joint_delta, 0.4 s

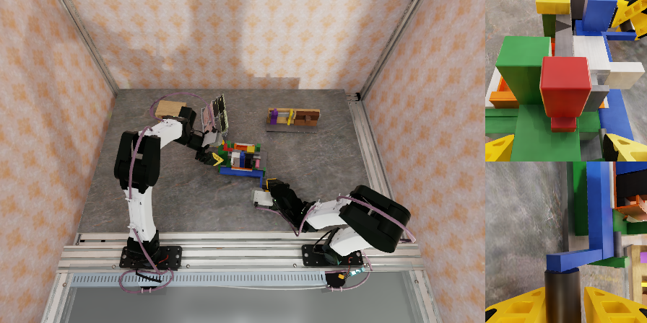R joints 51 83 13 34 23 -55, 246 -102 42, 77 33 -55, 60 -10 79, 23. L joints -9 120 83 -44 58 79, 364 76 87, -12 -84 -53, -99 12 3, 56. Camera -164 10 953, 49 -1 -87, -1 -100 1

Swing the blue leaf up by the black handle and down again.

R500519503516490487499 L501492498520493490499
